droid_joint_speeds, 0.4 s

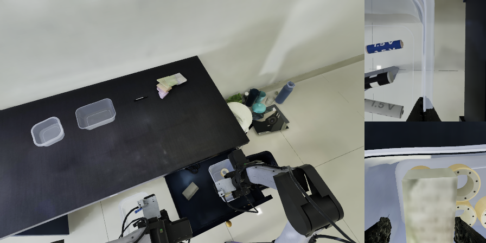R joints 17 111 45 -24 -6 -91, 247 -218 -82, -5 9 -100, 95 30 -2, 54. L joints -73 91 47 -51 -24 -95, 129 112 27, 37 17 -91, 35 -93 -4, 2. Camera 77 14 832, 49 -2 -87, -3 -100 1

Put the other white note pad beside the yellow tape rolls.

[0.11, -0.10, 0.06, -0.14, 0.05, 0.65, 0.41, 0.00, 0.00, 0.00, 0.00, 0.00, 0.00, 1.00]
